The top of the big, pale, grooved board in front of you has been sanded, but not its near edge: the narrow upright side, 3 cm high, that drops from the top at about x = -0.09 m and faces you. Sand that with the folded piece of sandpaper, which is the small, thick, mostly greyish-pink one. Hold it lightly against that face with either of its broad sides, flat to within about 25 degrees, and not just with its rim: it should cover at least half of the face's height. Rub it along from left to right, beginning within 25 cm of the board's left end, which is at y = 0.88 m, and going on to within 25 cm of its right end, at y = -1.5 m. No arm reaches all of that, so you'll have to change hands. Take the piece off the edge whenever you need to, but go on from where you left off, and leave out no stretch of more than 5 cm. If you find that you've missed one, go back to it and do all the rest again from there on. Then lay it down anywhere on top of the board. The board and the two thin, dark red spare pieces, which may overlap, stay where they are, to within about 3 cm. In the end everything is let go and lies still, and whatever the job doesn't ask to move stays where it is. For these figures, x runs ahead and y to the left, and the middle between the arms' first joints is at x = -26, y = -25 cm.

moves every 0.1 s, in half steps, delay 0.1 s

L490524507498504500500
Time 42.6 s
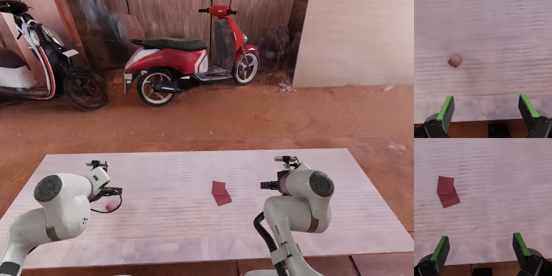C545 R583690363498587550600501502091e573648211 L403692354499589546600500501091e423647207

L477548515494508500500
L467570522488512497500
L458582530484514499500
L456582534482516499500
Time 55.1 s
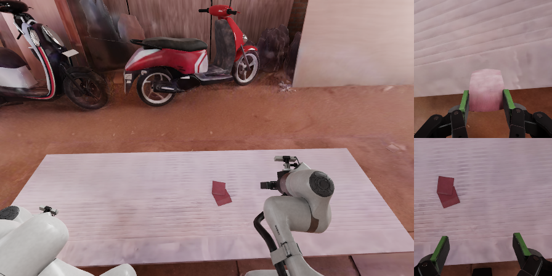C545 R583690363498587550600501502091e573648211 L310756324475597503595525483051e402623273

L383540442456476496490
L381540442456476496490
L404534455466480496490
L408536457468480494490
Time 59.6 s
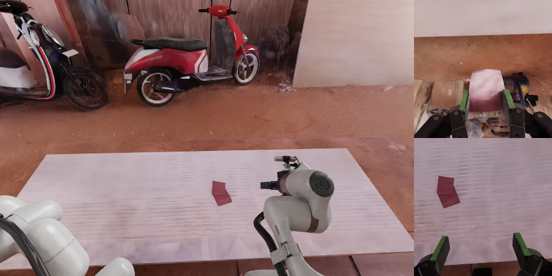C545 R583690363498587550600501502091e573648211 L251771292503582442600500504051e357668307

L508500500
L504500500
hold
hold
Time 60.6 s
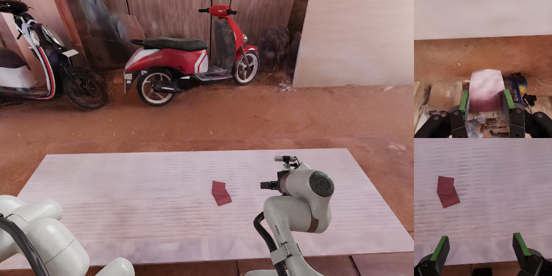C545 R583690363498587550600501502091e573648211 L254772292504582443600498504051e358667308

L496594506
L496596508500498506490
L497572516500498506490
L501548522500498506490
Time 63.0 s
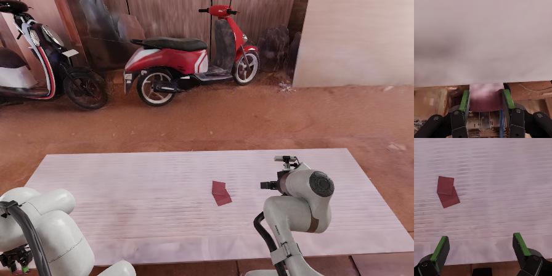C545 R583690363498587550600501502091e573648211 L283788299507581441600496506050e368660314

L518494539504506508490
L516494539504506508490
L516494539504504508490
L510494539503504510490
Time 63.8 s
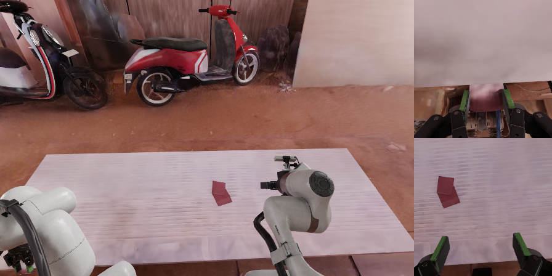C545 R583690363498587550600501502091e573648211 L288789299507581442600496506050e371657314

L492494538502506508490
L492494538502506508490
L492494538504504508490
L492494538504504508490
L506496538504504508490
L520500541504504508490
L542500542504504508490
L560498541504506508490
L570494544504506508490
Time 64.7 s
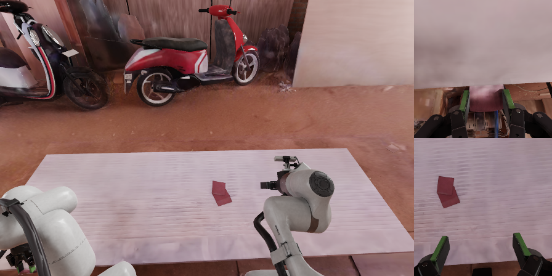C545 R583690363498587550600501502091e573648211 L291789299507581441600496507050e372655314

L574490544504506508490
L574488544505506510490
L572488544505506510490
L572488544505506510490
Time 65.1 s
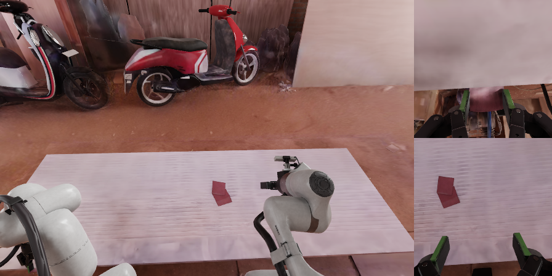C545 R583690363498587550600501502091e573648211 L303789300507580440600496506050e377651314

L570488544508506508490
L568488546508506508490
L566488546507506510490
L564488547507506510490
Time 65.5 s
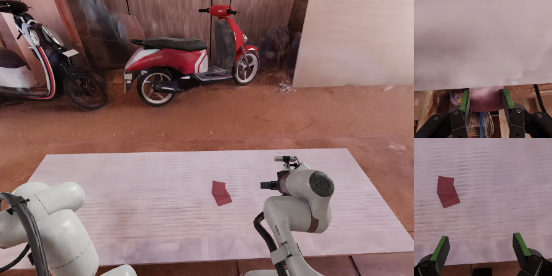C545 R583690363498587550600501502091e573648211 L315789300508579440600495506050e383646313

L564488547507506510490
L564488547509506511490
L561488549509506511490
L561488549509504511490
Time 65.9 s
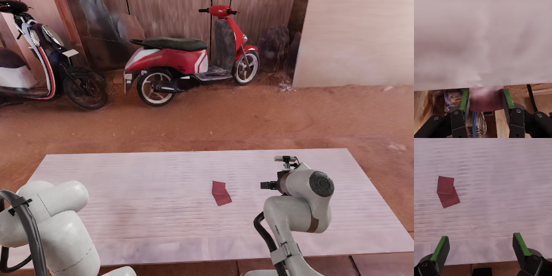C545 R583690363498587550600501502091e573648211 L327789301508579439600495506050e388642312

L561490551509504511490
L561490553509506511490
L561492553509506511490
L559492555511506513490
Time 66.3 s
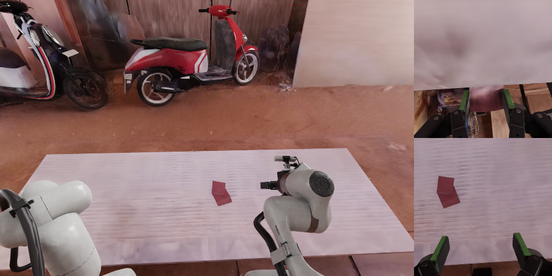C545 R583690363498587550600501502091e573648211 L339789301508579439600495507050e392639310

L559492557511506513490
L559490557511506511490
L559490559513506511490
L559490559513506511490
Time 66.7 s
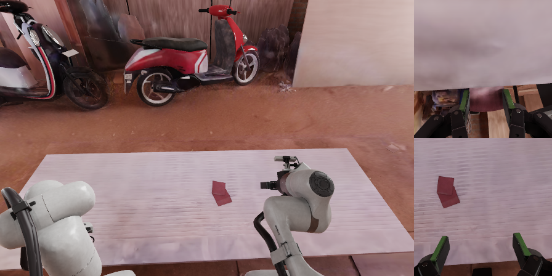C545 R583690363498587550600501502091e573648211 L351789302508578438600495506050e396636308

L559490561513504511490
L559492561513504511490
L559492563515504511490
L561494563515504511490
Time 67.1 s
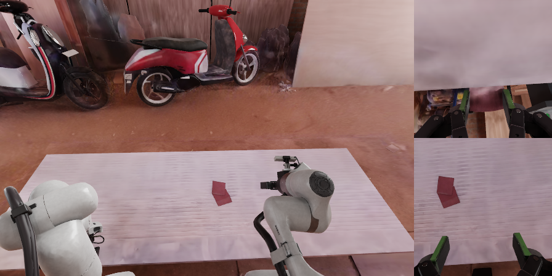C545 R583690363498587550600501502091e573648211 L362789302507577437600496506050e400633306

L563494565515502511490
L565494567516502509490
L565494567518500509490
L567496568518500507490
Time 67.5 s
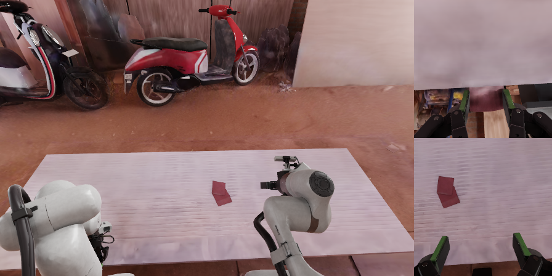C545 R583690363498587550600501502091e573648211 L372789303505577436600497504050e404632304

L568496570518498507490
L570496570518498507490
L570496570518498507490
L572496572518498507490
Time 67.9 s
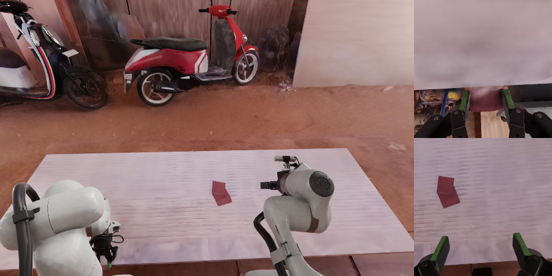C545 R583690363498587550600501502091e573648211 L383789303504577436600498503050e407630303

L572496572520498505490
L572496572520498505490
L572496572520498505490
L572496572520498507490
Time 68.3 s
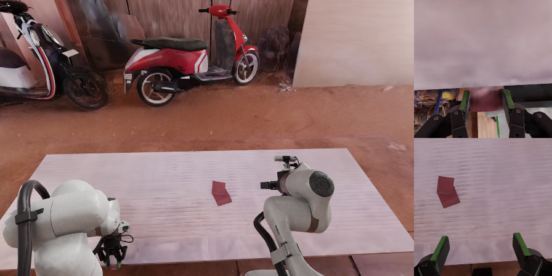C545 R583690363498587550600501502091e573648211 L395789304504577436600498503050e411629302

L574496574520498507490
L576496574520498505490
L576496574520498505490
L576498574520496505490
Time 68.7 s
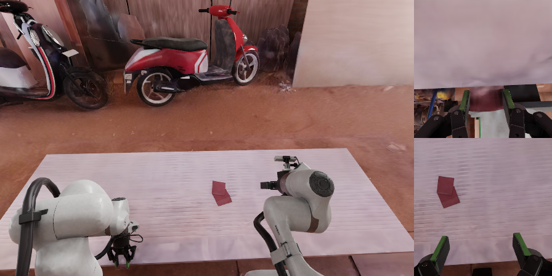C545 R583690363498587550600501502091e573648211 L406789304503577436600498503050e415629301

L578498574520496505490
L580498574520496503490
L580498574520498503490
L582498576520498503490
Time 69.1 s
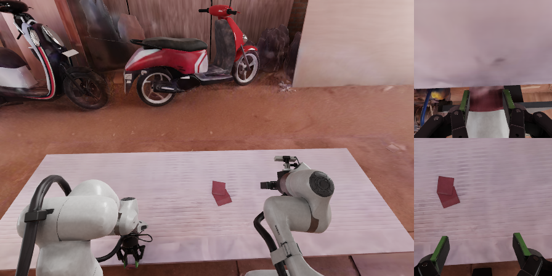C545 R583690363498587550600501502091e573648211 L417789304503577436600499503050e419628300

L584498579520496503490
L586498579520496503490
L586498581518496503490
L588498581518496501490
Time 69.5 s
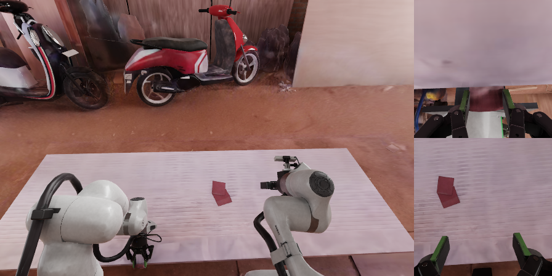C545 R583690363498587550600501502091e573648211 L427789305502577436600500502050e422628300

L590498581518496501490
L594500581516496501490
L596502579516496501490
L600506579516494499490
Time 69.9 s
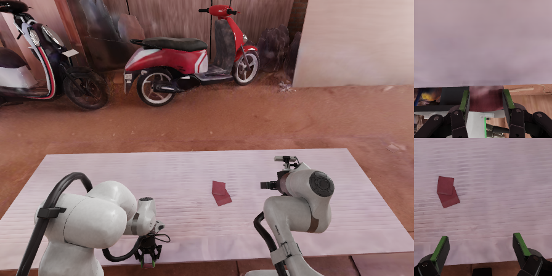C545 R583690363498587550600501502091e573648211 L437788305501578437600500502050e426628300

L602508577514494499490
L604510578514494499490
L606512576514494499490
L608512574512494499490
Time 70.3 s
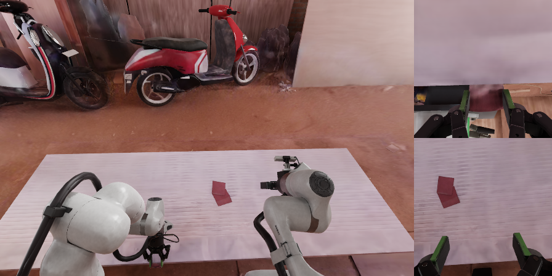C545 R583690363498587550600501502091e573648211 L448788305500579438600501501050e429628299

L610512574512494499490
L612510574512494499490
L614510572510494497490
L618508572510494497490
